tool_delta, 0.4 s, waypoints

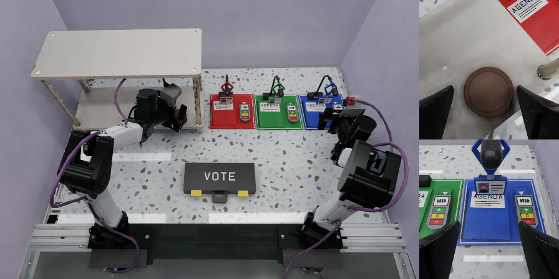R 426 851 585, 0 19 98, 100 1 0, 75. L -144 876 610, 50 52 70, 81 0 -58, 85. Camera 964, -2 87 50, 100 2 0

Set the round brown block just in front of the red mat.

R508493496500500500501 L499500499500499500460
